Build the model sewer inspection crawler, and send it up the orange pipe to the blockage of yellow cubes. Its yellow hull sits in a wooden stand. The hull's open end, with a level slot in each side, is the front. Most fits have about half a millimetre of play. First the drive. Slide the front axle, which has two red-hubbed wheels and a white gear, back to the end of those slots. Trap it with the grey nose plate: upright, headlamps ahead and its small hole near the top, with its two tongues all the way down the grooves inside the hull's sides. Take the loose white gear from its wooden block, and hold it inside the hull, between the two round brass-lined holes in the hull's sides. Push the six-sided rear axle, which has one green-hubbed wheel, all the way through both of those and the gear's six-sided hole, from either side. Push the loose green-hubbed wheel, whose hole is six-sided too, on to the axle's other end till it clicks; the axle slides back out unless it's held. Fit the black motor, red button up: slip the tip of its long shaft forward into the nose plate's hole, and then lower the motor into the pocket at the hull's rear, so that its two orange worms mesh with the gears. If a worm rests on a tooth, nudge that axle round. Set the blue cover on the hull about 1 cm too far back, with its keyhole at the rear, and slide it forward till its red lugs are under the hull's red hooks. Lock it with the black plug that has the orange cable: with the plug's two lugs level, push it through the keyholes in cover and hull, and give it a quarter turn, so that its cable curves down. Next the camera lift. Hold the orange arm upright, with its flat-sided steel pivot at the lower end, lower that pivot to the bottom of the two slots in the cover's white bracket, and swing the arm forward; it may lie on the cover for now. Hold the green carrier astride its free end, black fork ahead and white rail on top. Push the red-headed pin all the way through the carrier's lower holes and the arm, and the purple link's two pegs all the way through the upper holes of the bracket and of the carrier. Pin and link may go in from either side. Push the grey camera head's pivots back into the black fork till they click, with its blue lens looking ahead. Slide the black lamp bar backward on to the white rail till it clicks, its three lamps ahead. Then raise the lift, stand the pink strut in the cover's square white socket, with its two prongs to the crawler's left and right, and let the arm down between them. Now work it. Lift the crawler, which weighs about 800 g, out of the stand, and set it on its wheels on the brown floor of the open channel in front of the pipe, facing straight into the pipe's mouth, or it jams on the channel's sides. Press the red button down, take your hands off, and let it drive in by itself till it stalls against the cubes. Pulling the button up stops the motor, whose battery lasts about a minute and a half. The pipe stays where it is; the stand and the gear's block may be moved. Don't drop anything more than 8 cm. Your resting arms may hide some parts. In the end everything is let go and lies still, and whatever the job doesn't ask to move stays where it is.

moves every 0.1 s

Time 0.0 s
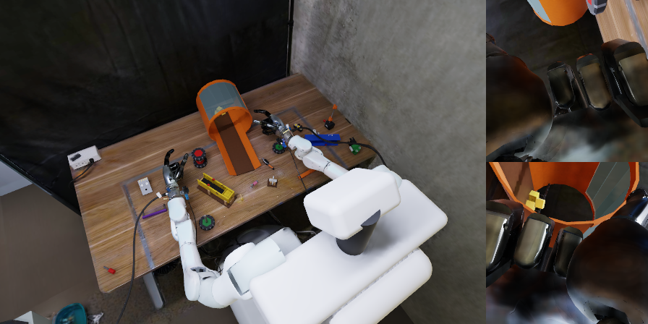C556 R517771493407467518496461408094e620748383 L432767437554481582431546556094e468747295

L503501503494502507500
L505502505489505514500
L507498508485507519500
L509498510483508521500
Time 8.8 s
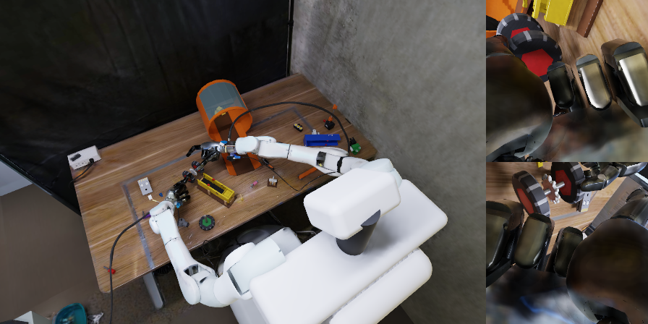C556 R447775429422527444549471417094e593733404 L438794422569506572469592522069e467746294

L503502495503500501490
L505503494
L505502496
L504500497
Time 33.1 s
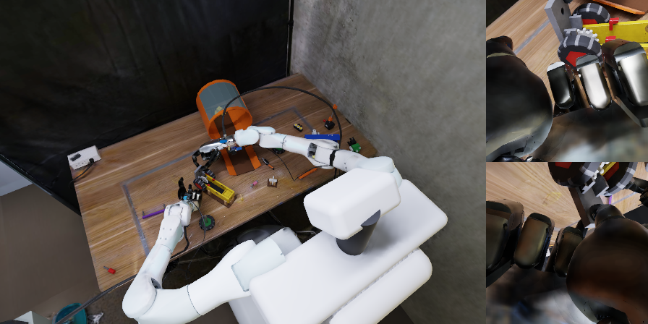C556 R452781427450550430582501443009e582726408 L438782409494501600540592502058e439707274

R500506500
R500506500
R500507500
R500507500
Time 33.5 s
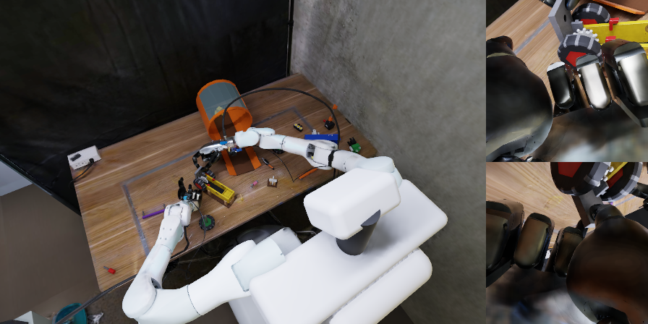C556 R452783427450550430582501443009e580726407 L438782409494501600540592502058e439707274

R500506500
R500507500
R500506500
R500505500
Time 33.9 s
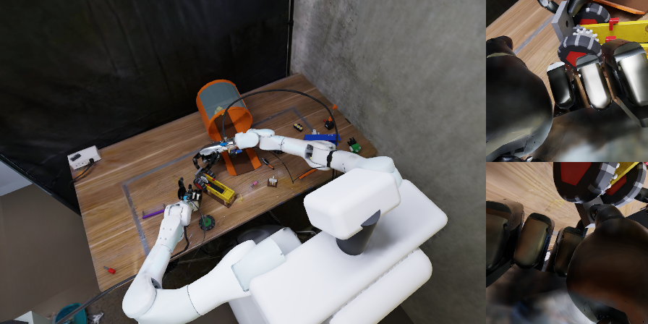C556 R452785427450550430582501443009e579725406 L438782409494501600540592502058e439707274

R500504500
R500504500
R500504500
R500503500
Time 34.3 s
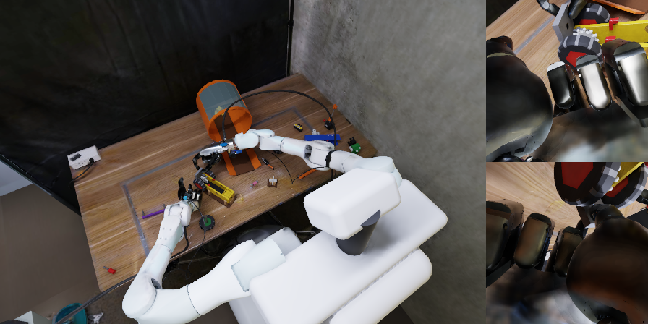C556 R452786427450550429582501443009e577725406 L438782409494501600540592502058e439707274

R500503500
R501502500
R501502500
R501503500
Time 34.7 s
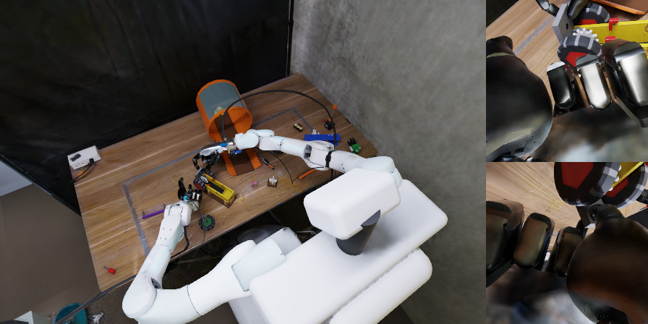C556 R452786427450550429582502443009e577725406 L438782409494501600540592502058e439707274

R501503500
R501502500
R501502500
R501501500
R500501500
R500501500500500500519
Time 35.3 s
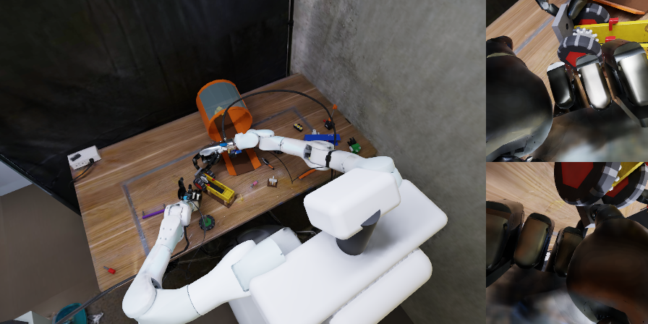C556 R452786427450550430582501443009e577725406 L438782409494501600540592502058e439707274

R500501500500500500519
R501501499500500500513
R500498499
hold
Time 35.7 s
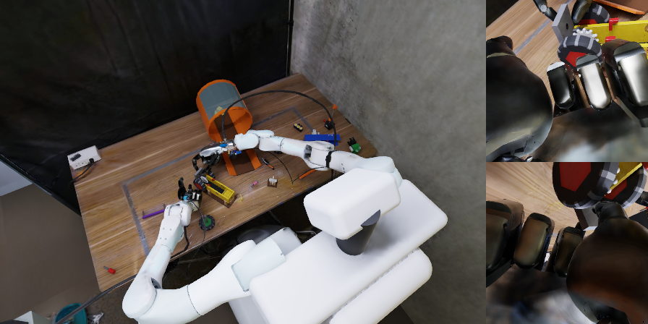C556 R452787426450550429582501443022e577725406 L438782409494501600540592502058e439707274

R500499502
R500499502
R499498501
R499497500
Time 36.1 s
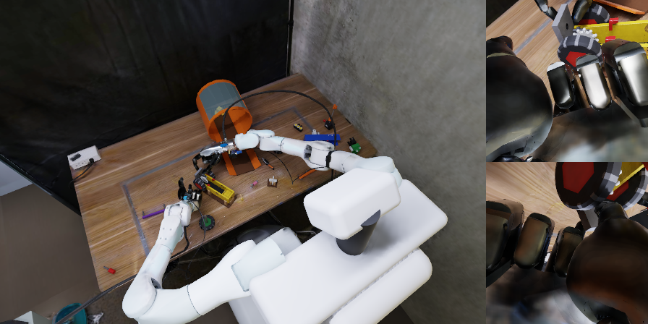C556 R452787427450550430582501443022e577725406 L438782409494501600540592502058e439707274

R499498500
hold
hold
hold
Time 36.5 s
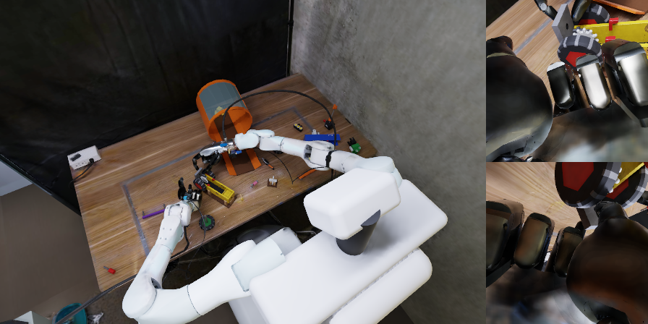C556 R452787427450550430582501443022e578725406 L438782409494501600540592502058e439706274

hold
R500483499 L495487497
R500466499 L490474494
R504459486505495499540 L482461492
R509464473510490497540 L479456491
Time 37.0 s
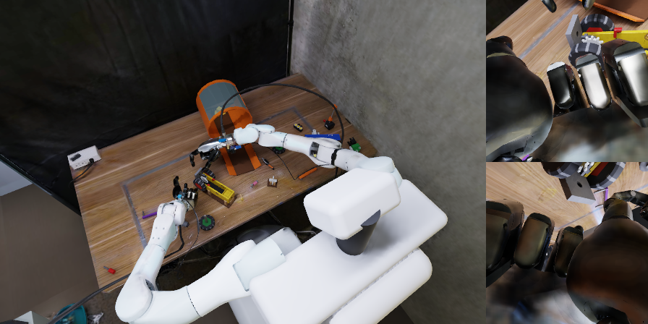C556 R453775423454554430584502446051e585725409 L433773406493501600541591502058e438699271

R513486455514485495540 L480466492
R515507448517482494531 L485479492
R516527444517481493519 L487489490
R514532446517482493506 L486489490
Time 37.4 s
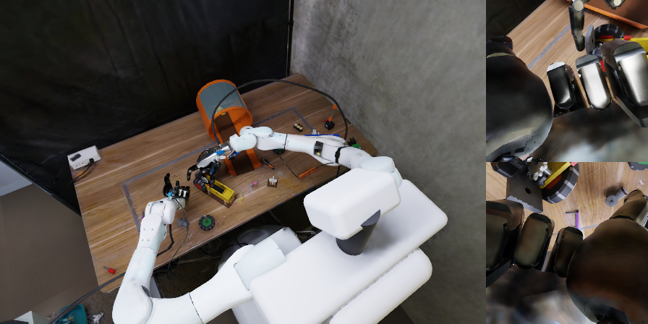C556 R457776407472570434594505465089e589725411 L428764404494500600540592502058e439694267

R514536449515484493500 L481493488
R512537450514485494500 L477498486
R510538458511487495500 L484501490e505510493
R508537463509489496500 L494500496e505517494
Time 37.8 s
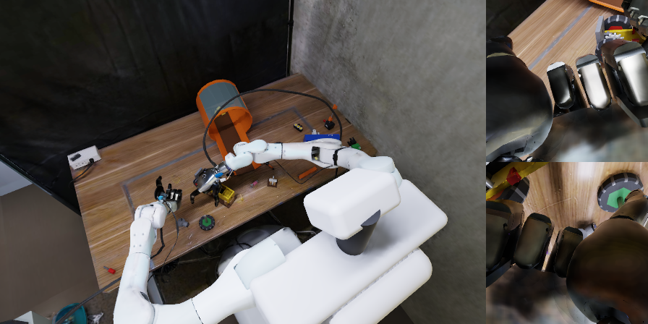C556 R462792388492584447599501487090e586726409 L420763399494501600540592502058e441695264

R505534472506493498500
R504531477503496498500 L500498502
R503520487 Le503513498
R502509494 Le503513498
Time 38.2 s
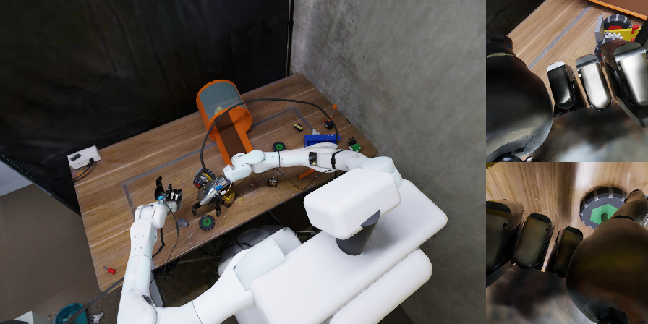C556 R463801381496587450600500492090e584729406 L420763399494501600540592502058e442699263

R500502499 L501498501
R501502501 L500498501
R501502501
R501502500
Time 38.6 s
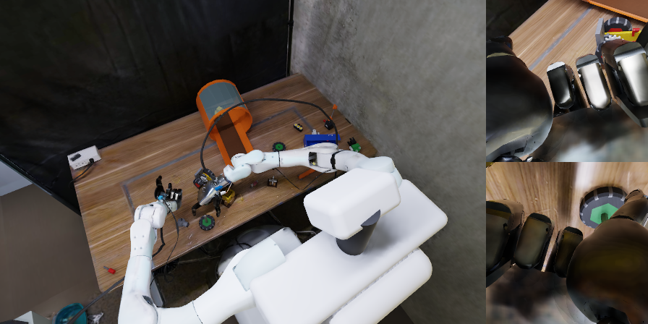C556 R463801381496587450600500492090e584729406 L420762400494500600540592502058e442700263

R501502500
hold
hold
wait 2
R501508496500506500500
